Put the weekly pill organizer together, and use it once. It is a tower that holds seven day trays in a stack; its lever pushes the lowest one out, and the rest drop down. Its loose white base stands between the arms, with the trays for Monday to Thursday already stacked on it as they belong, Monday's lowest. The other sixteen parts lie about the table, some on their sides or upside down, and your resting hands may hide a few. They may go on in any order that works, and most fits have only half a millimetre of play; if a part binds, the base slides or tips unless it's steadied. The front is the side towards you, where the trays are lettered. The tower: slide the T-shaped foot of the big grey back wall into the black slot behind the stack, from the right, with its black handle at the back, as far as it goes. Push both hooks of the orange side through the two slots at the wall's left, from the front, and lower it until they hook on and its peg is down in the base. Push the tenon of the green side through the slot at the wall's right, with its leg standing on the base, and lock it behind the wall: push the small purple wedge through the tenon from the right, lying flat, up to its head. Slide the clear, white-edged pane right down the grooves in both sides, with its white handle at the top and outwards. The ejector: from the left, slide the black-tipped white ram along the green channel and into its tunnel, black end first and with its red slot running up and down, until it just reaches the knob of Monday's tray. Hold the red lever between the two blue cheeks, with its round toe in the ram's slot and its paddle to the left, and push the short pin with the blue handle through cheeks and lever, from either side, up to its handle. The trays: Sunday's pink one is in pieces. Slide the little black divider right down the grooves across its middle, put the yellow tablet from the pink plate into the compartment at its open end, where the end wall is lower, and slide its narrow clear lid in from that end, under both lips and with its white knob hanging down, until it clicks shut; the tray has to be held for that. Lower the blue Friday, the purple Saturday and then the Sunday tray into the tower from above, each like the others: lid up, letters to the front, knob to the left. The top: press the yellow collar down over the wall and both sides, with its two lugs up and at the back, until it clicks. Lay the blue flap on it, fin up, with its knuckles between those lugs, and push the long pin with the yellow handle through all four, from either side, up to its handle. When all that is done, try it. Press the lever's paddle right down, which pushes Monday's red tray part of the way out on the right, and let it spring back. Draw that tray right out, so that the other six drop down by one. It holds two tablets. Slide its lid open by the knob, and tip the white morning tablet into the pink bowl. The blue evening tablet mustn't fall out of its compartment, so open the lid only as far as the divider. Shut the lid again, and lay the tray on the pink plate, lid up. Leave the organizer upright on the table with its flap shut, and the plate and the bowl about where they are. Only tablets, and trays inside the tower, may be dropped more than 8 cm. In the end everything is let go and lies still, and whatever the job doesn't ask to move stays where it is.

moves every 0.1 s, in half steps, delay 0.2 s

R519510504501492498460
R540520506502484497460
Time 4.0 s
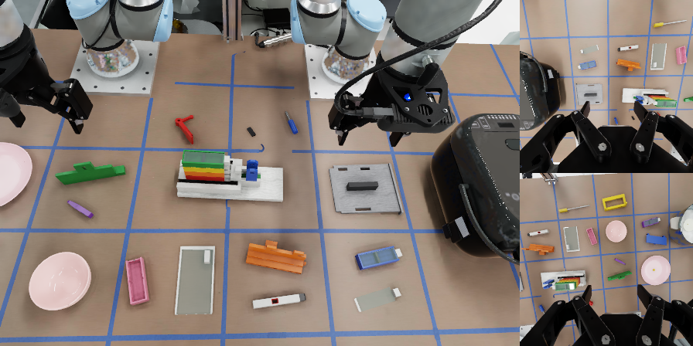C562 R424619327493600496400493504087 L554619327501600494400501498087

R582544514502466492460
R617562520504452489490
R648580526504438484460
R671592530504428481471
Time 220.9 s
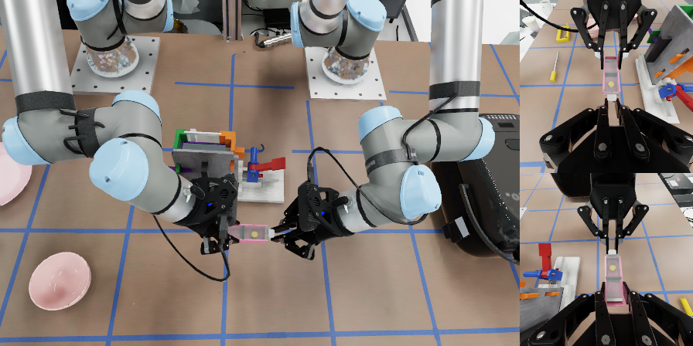C562 R500672304550587500500500400036 L520674303436577500499499600017

L497502498
hold
hold
hold
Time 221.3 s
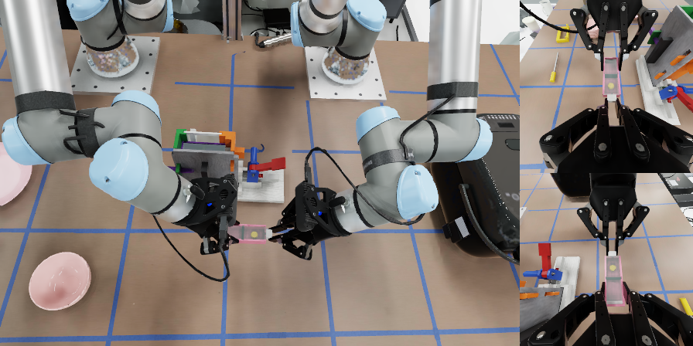C562 R500672304550587500500500400036 L519674303436577500499499600017

L498500499498500499514
L498500499498500499510
L498500499498500499510
L500500500500500500510
L500500500500500500509
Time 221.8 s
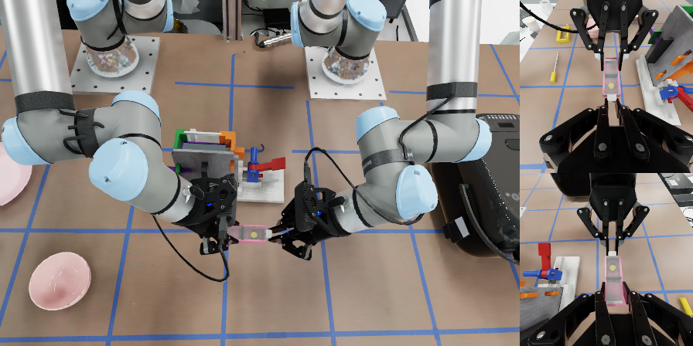C562 R500672304550587500500500400036 L519674303436577500499500600018

hold
hold
hold
L522488501
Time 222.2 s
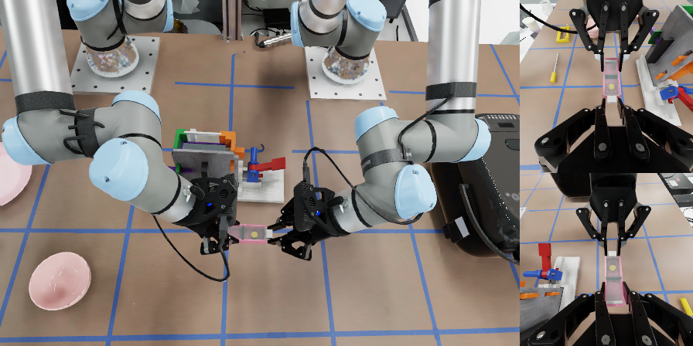C562 R500672304550587500500500400036 L519674303436577500499500600027

L541476500
L582464500
L617456499
R493486512503500499490 L631454500
R487472523 L635456500
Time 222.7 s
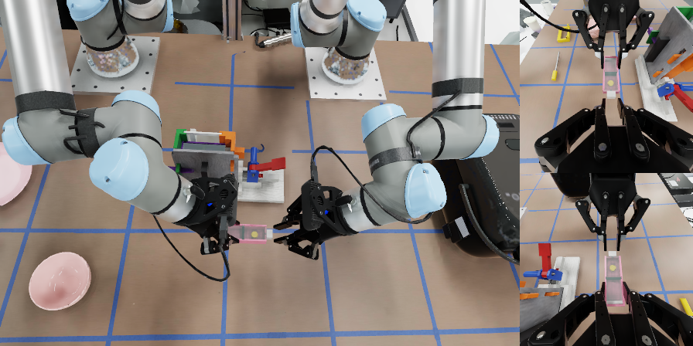C562 R500672304550587500500500400036 L524672303436577500499499600027

R475440548507500499490 L613464499
R462414568507500499490 L591472501
R449390591511500501490 L562480500
R440372606511500501490 L537488500
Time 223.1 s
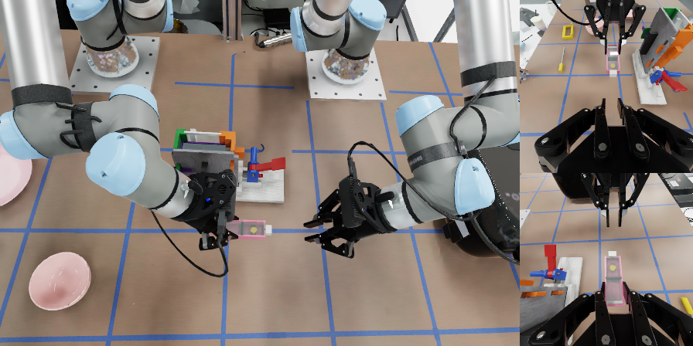C562 R499669306550587501500501400036 L539667303436577500499499600027

R432372625513502501490 L522492498
R426378637513502501490 L510496499
R419402649516502500490 L505496498
R415426656516500500490 L503498499
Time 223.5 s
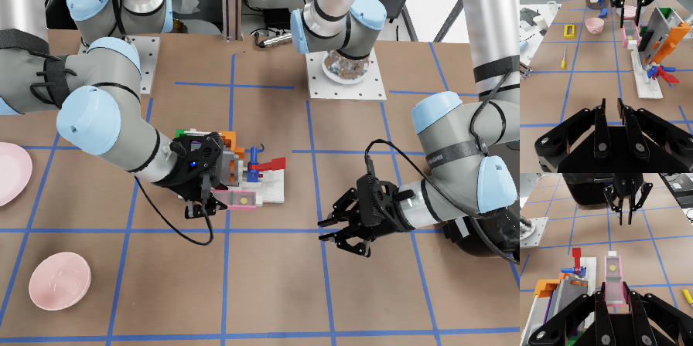C562 R492655318550587505499506400036 L544666304436577500499499600027

R419452649516500500490
R424470641515500502490
R440496611512500500490
R455518585509500500490
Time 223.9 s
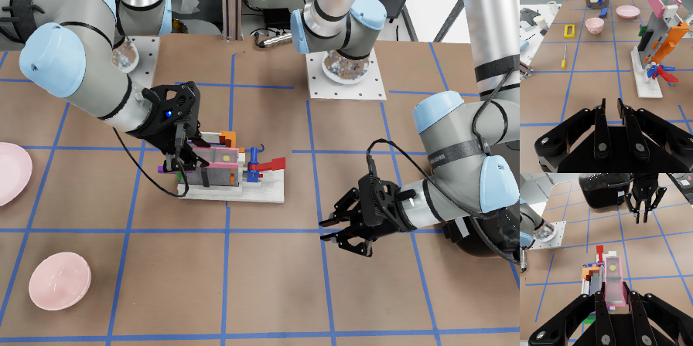C562 R483645336550586511499513401036 L545665303436577500499500600027

R472532553
R482538531
R490530517
R493522508
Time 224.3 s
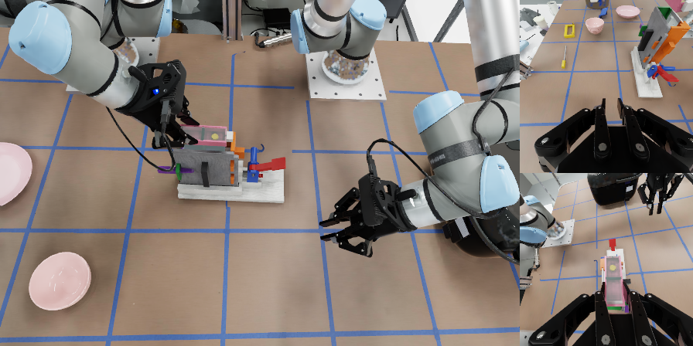C562 R477646347550586514499517401036 L545665303436577500499500600027

R496512503
R497506501
hold
hold
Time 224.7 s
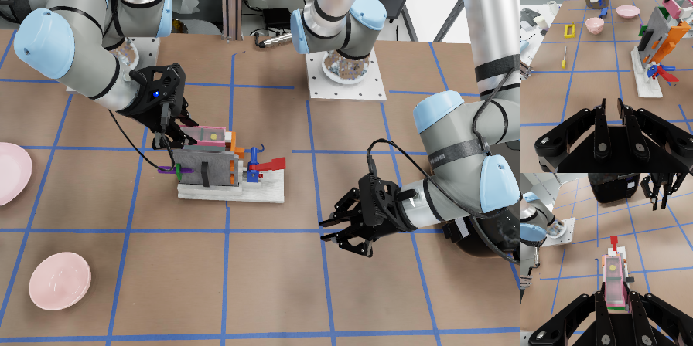C562 R476648349550586515499518402036 L545665303436577500499500600027

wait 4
R500506500
R498512499
R498516499
R497518498
R497516498
R496512495497500501490
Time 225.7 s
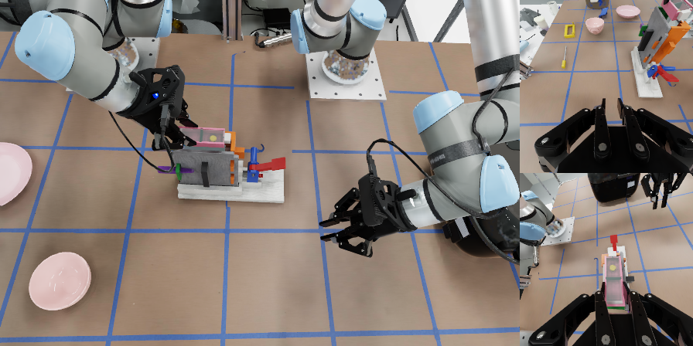C562 R476650349549586514499517401036 L545665303436577500499500600027

R497508498491500500490
R498506499487500499490
R499504502482500499490
R501504503478500499490
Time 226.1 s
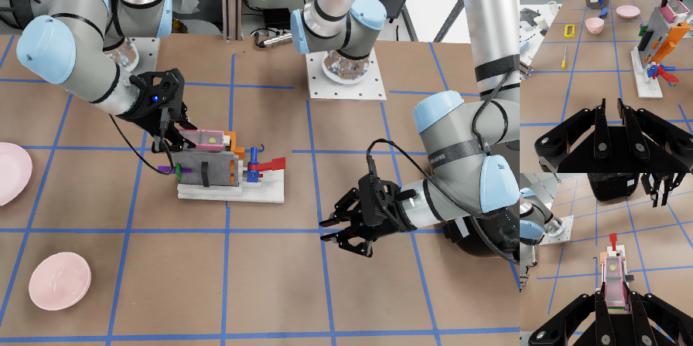C562 R475651348549586513499516401036 L545665303436577500499500600027

R501504503477500501490
R503504504475500500490
R503508504481500501490
R503510504486500501490
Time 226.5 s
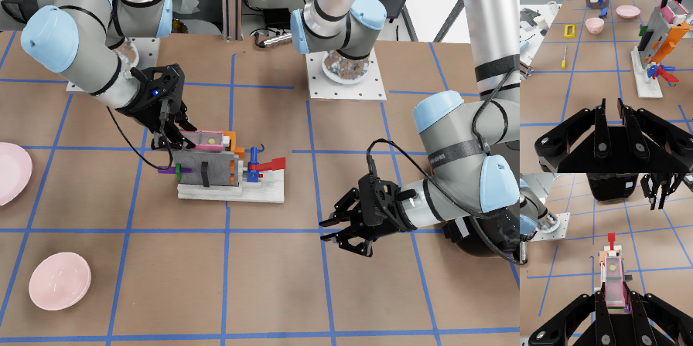C562 R475652348550587506499508400036 L545665303436577500499500600027

R503508504491500500490
R501506503
R502504501
hold
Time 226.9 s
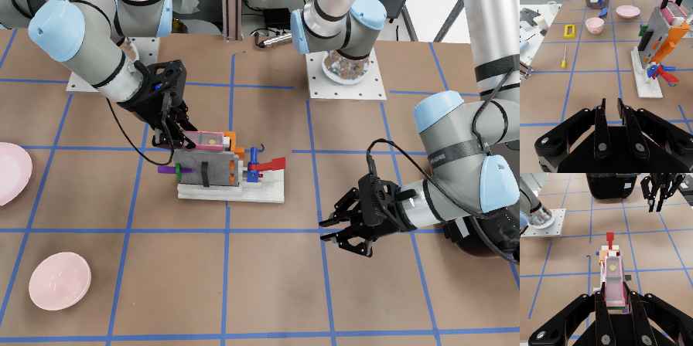C562 R475653349549587500499501400036 L545665303436577500499500600027

hold
hold
hold
hold
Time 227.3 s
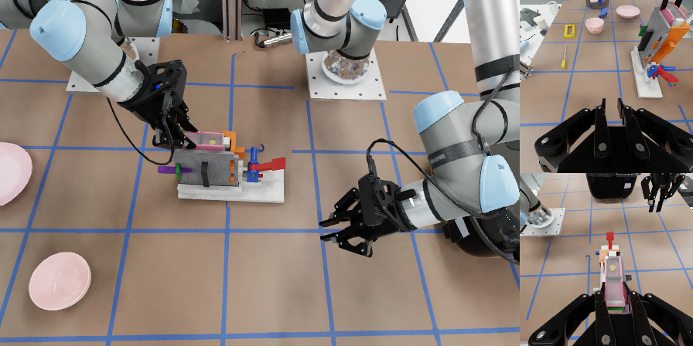C562 R475654349550587499499500400036 L545665303436577500499500600027

R502498501500500500514
R500498500502500501510
R500498500502500501510
R500498500502500501510
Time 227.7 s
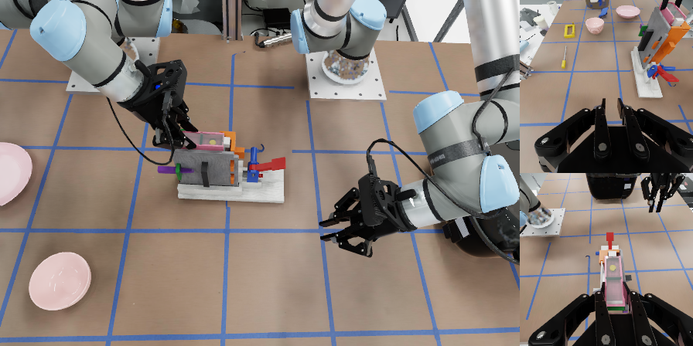C562 R475654349550587499499500400036 L545665303436577500499500600027

R500500500500500500510
hold
hold
hold
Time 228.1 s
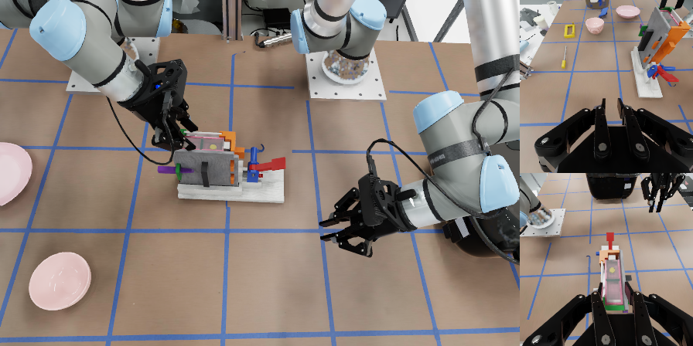C562 R475653349550587500499500400046 L545665303436577500499500600027

R488482500
R477462501
R452462471500500504540
R434464438498498508540
R416496396497496514540
R407524363496494519540
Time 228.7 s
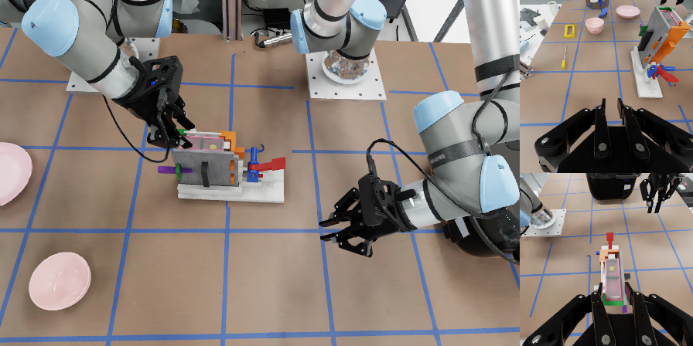C562 R473651348549587500499500400046 L545665303436577500499500600027

R400548339497492521531
R398562326496492523517
R395570320496492523500
R394574317496492523500
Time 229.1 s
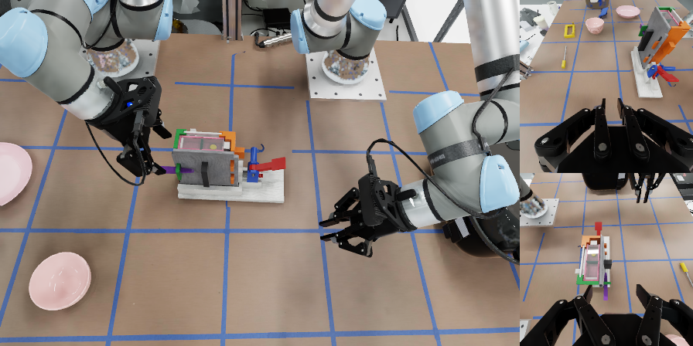C562 R462652333543590500501499400085 L545665303436577500499500600027

R395576315496492523500
R395576315498492524500
R396576313498490524500
R396576313498490524500
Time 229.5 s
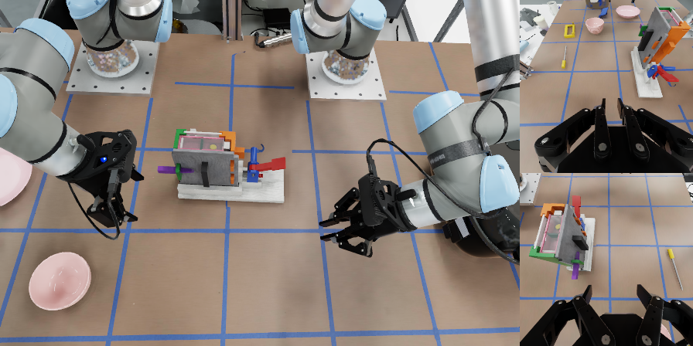C562 R450661312534594500505498400086 L545665303436577500499500600027

R396578313498490524500
R395578315498490524500
R395578315498492524500
R395578315498492524500
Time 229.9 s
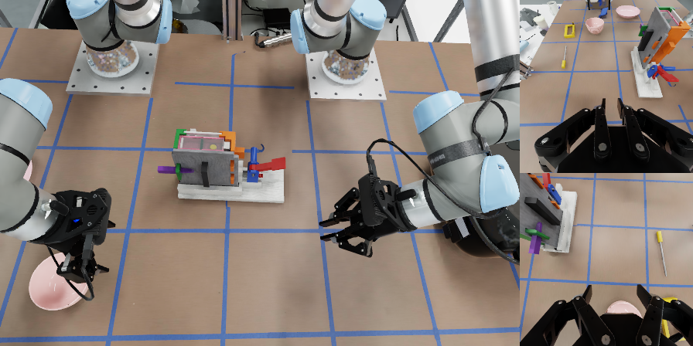C562 R438670289525597500509498400086 L545665303436577500499500600027

R395578315498492524500
R395576315500490525500
R396574321501490523500
R401572325501492523500
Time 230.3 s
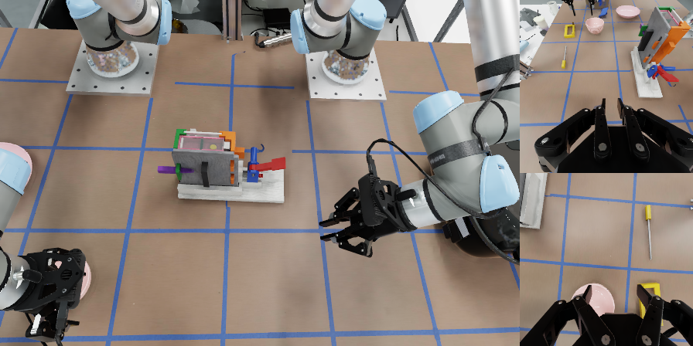C562 R425679267515599500513498401086 L545665303436577500499500600027

R411564347500492521500
R422558365499494518500
R438546394499494513500
R451536420501496510500
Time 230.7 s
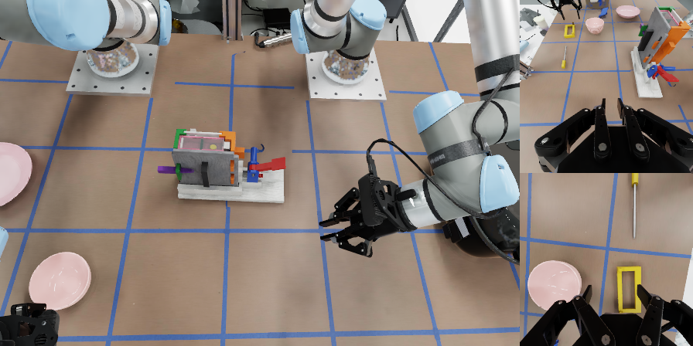C562 R414688246505600500516499401086 L545665303436577500499500600027

R468524447501498507500
R480514470
R488508484
R493504492
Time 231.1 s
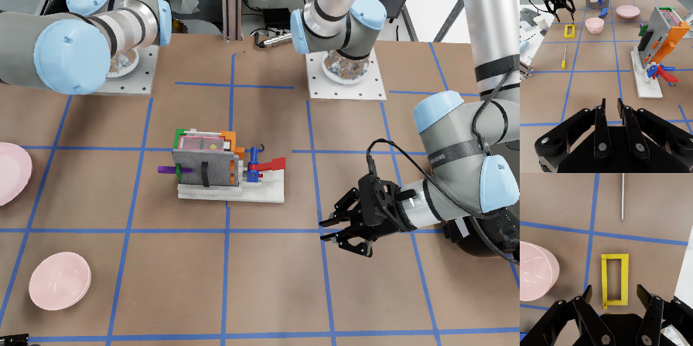C562 R408692235501600500518500402086 L545665303436577500499500600027

R495502497
R497500498
hold
hold
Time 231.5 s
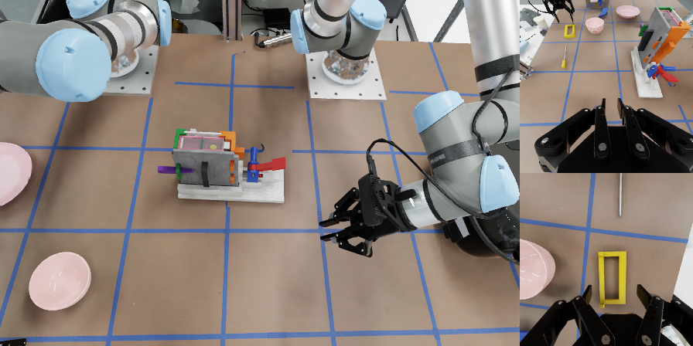C562 R407693234500600500518500402086 L545665303436577500499500600027

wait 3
R502518501
R502536501
R502558501
R502574501
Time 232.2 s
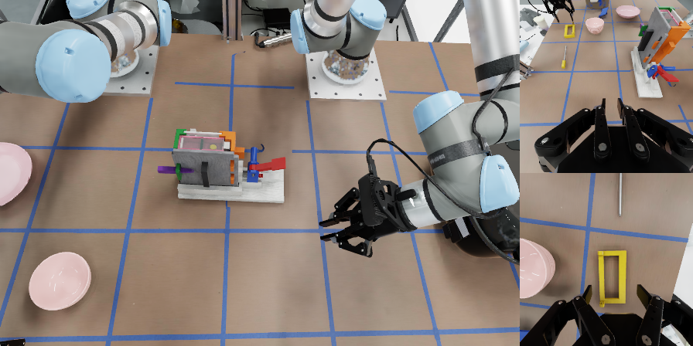C562 R406693233499600500518500402086 L545665303436577500499500600027

R502574501
R502568501
R502552501
R502538501
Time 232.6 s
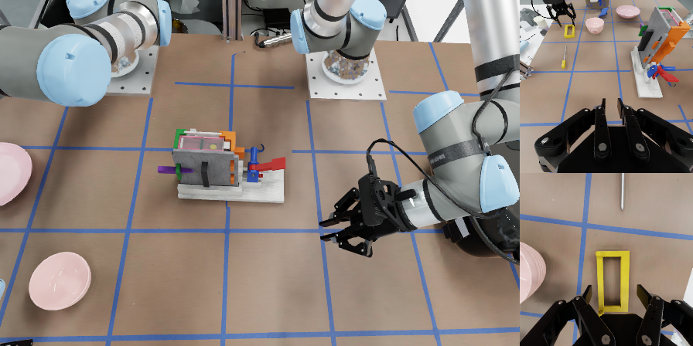C562 R406701233499600500518500402086 L545665303436577500499500600027

R502526501500498500494
R502516501500498500494
R502510501500498500460
R502506501500500500460
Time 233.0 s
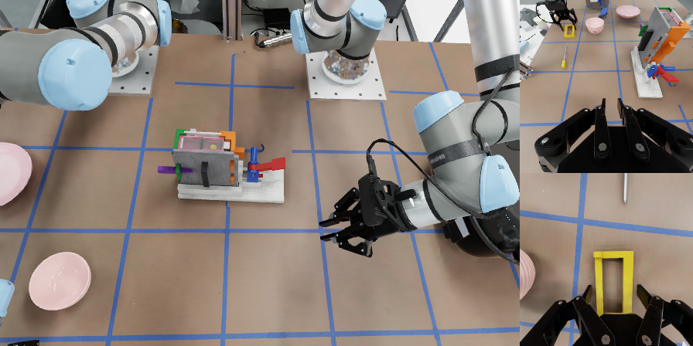C562 R406706233499600500518500402086 L545665303436577500499500600027

R502504501500500500460
R502502501500500500460
R502502501500500500460
R502500501500500500460
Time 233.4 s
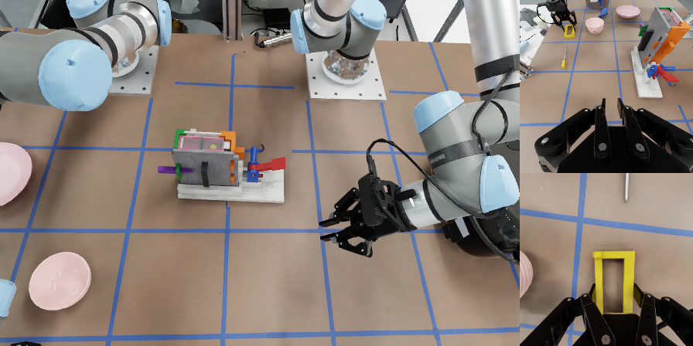C562 R406707234499600500519500402070 L545665303436577500499500600027

R502500501500500500460
R502500501501500498460
hold
hold
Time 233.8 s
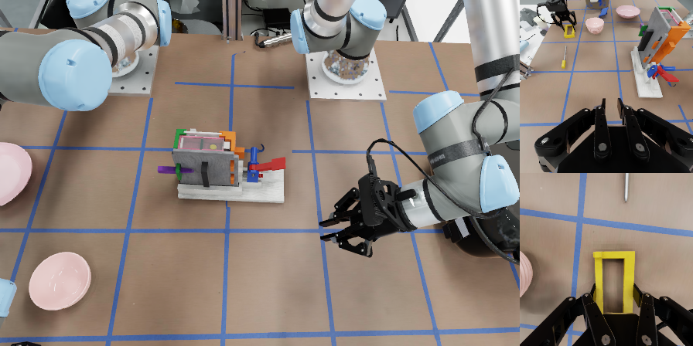C562 R406707233500600500519500402068 L545665303436577500499500600027

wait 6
R500480500
R500460500
R511422518499486502490
R522388535499474502490
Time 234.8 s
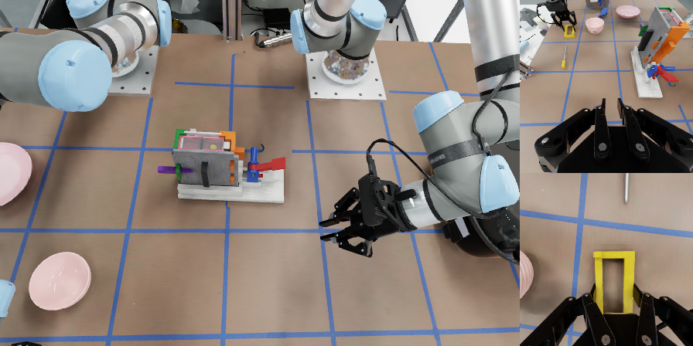C562 R407707234500600501519501402068 L545665303436577500499500600027

R545372571497446501490
R568372604499424502490
R583376629499406502490
R594378644497394501490
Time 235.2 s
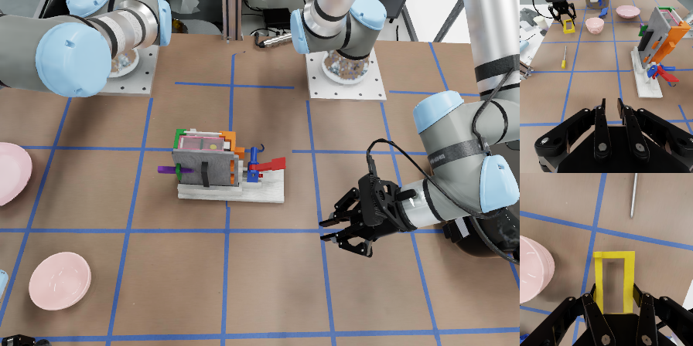C562 R409696238500600501529501404068 L545665303436577500499500600027

R599382654498388499490
R600382657498386499490
R601384660500384500490
R603384661499384502490
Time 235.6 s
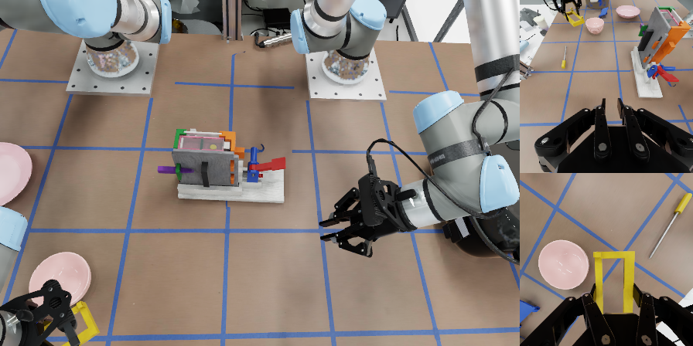C562 R420682254500600501565501424068 L545665303436577500499500600027

R602388662499382502490
R603392663499382502490
R604402666498380499490
R605412669500378500490
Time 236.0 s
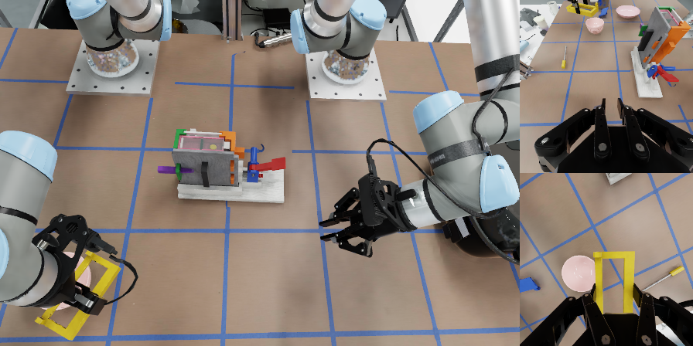C562 R432669273499600501593501464068 L545665303436577500499500600027

R607424672500376500490
R609436673500374500490
R612448677500372500490
R611456679500370500490
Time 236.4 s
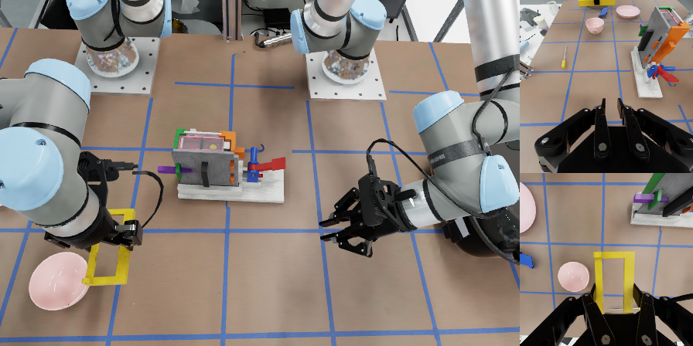C562 R445658293499600501599500514068 L545665303436577500499500600027

R612462680498370499490
R612466680498370499490
R611468679498370499490
R610470676498372499490
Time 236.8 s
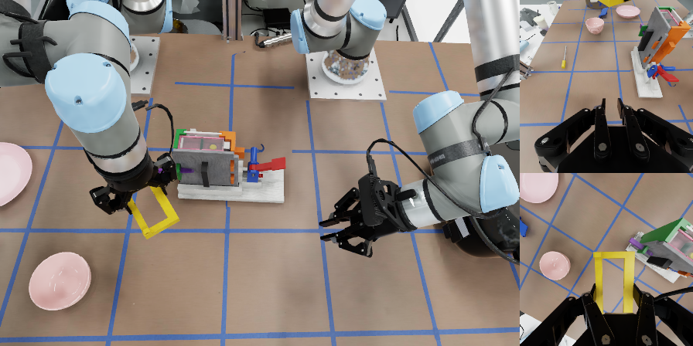C562 R458653315499600501578500563068 L545665303436577500499500600027

R602472665500380500490
R594474651500390500490
R574494622500412500490
R557510594500432500490
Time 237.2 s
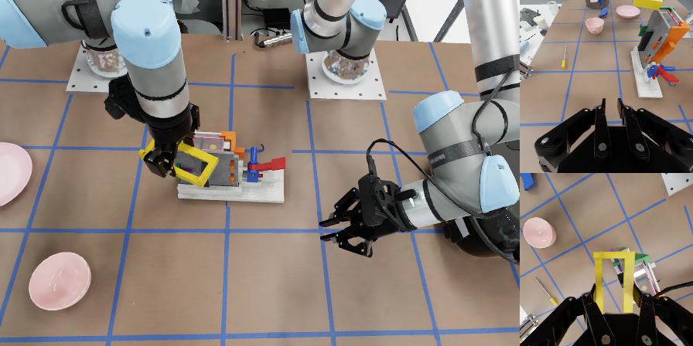C562 R472650335499600501535500594068 L545665303436577500499500600027

R537526562497456501490
R521534537497474501490
R510528519497486501490
R504520509498494499490
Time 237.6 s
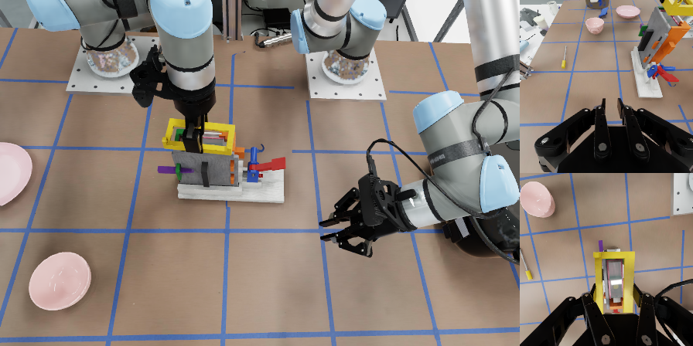C562 R479650348499600501505499600068 L545665303436577500499500600027

R503510504
R502504501
hold
hold
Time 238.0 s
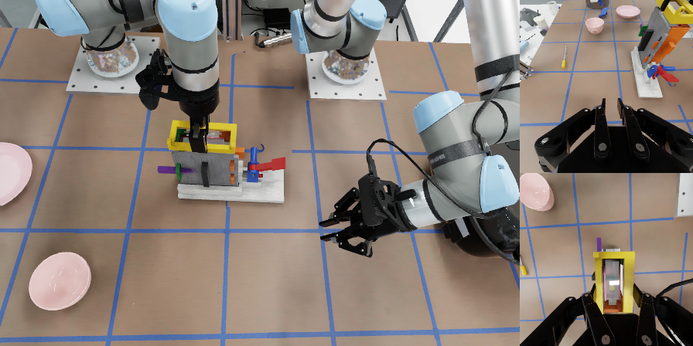C562 R480653350499600500501500600068 L545665303436577500499500600027

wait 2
R500504500
R500510500499498502490
R500514500
R500516500
R500518500
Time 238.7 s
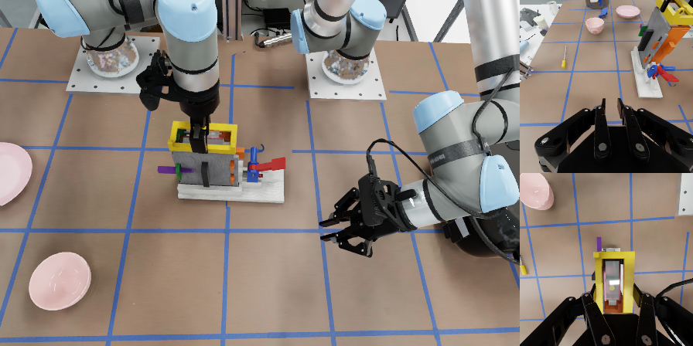C562 R481654349499600500501500600068 L545665303436577500499500600027

R499518502
R499518502
R499518502
R500518500
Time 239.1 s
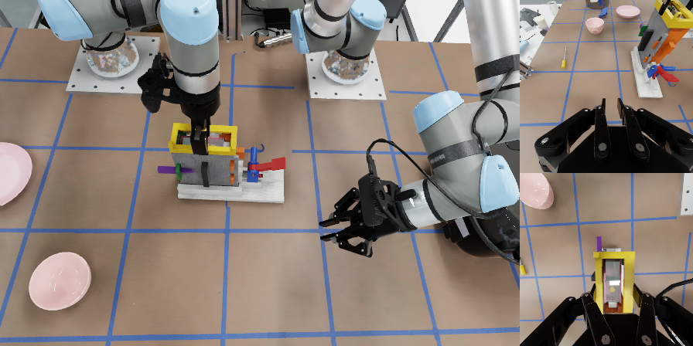C562 R481656349499600500500500600068 L545665303436577500499500600027

R500516500
R500514500
R500510500
R500506500
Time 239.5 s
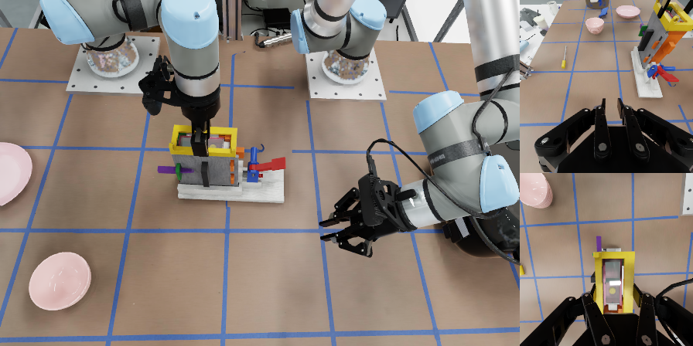C562 R481658350499600500500500600068 L545665303436577500499500600027

R500504500
hold
hold
R499502502502500501514
R499502502502500501510
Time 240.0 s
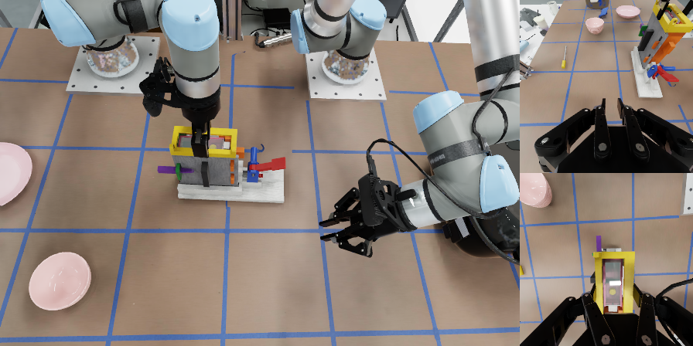C562 R481658349499600500500500600068 L545665303436577500499500600027

R499502502502500501510
R499502502502500501510
R500502500500500500510
hold
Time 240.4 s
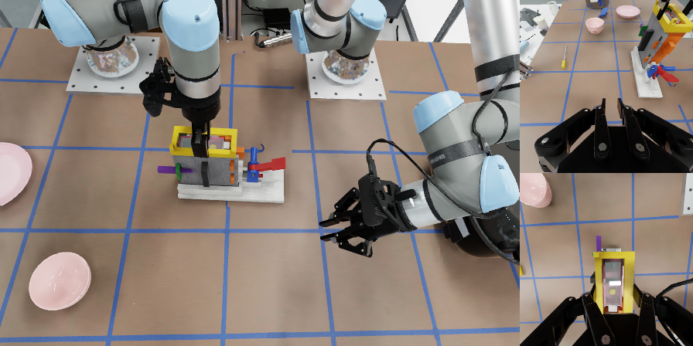C562 R481658350499600500500500600074 L545665303436577500499500600027

hold
hold
hold
hold
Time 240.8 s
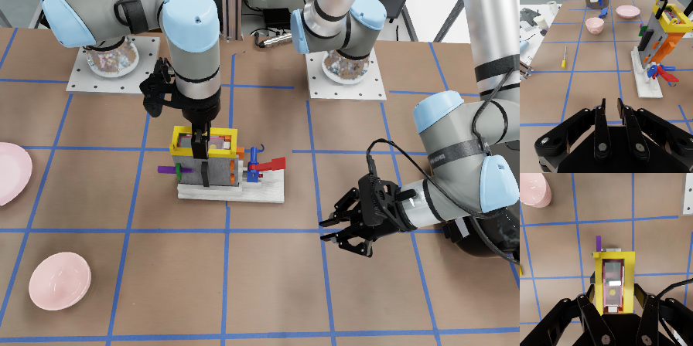C562 R481659350499600500500500600078 L545665303436577500499500600027

R500478500
R500458500
R471446491502502501494
R440440480503502499494
R392460464504504500494
R355480451505504498490
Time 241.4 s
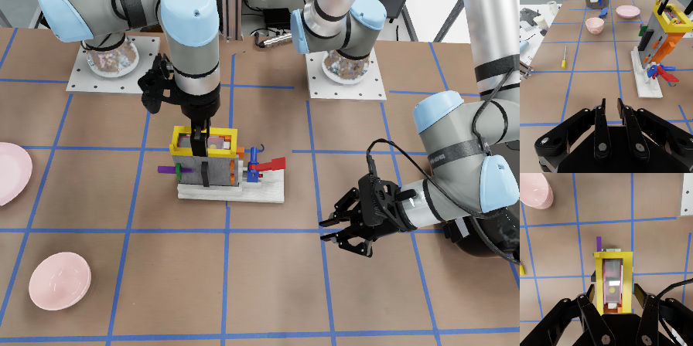C562 R480655349499600500500500600078 L545665303436577500499500600027

R328500443505506498500
R311514440508506498500
R303520438508506498500
R300524436508506498500
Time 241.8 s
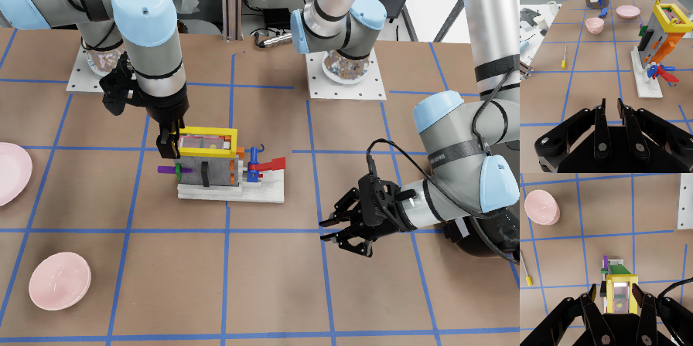C562 R464652344499600502502498600071 L545665303436577500499500600027

R300526436508506498500
R298526435508506498500
R297528437508506498500
R297528437508506498500
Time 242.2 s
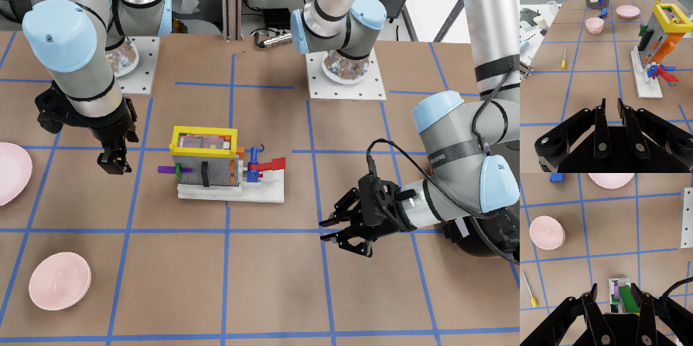C562 R441654336500600505504495600068 L545665303436577500499500600027

R298530435508506498500
R297530432508506498500
R299538429510506499500
R303544426510506499500
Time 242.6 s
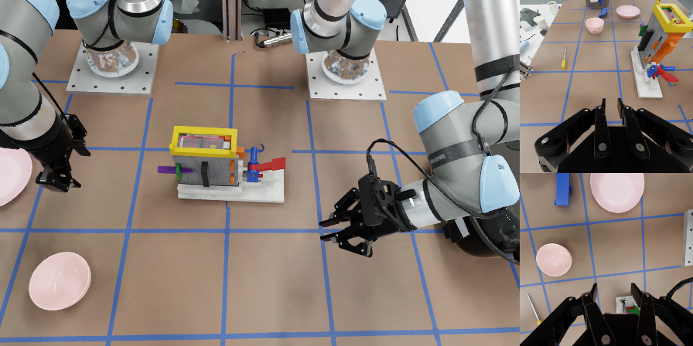C562 R417658328501600508506492599068 L545665303436577500499500600027

R308554422510506499500
R312562418510508499500
R318572412512508500500
R323580408512508500500
